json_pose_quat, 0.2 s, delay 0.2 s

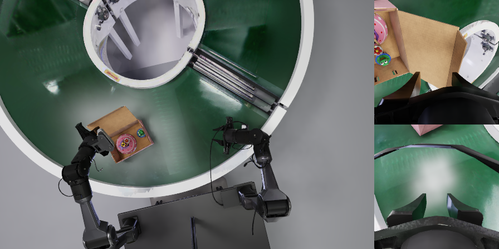R 341 -216 126, 23 63 -74, 94 -34 -1, 37. L 470 249 251, 59 -26 -77, 81 25 53, 44. Camera 380 -85 1189, 4 -2 -100, -26 -97 1
{"right": {"position": [0.341, -0.216, 0.126], "rotation": [0.209, -0.765, -0.534, -0.293], "gripper": 0.037}, "left": {"position": [0.470, 0.249, 0.251], "rotation": [0.327, 0.605, 0.720, 0.096], "gripper": 0.044}}

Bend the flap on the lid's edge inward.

{"right": {"position": [0.341, -0.216, 0.125], "rotation": [0.208, -0.765, -0.535, -0.293], "gripper": 0.038}, "left": {"position": [0.497, 0.263, 0.268], "rotation": [0.347, 0.610, 0.697, 0.149], "gripper": 0.045}}
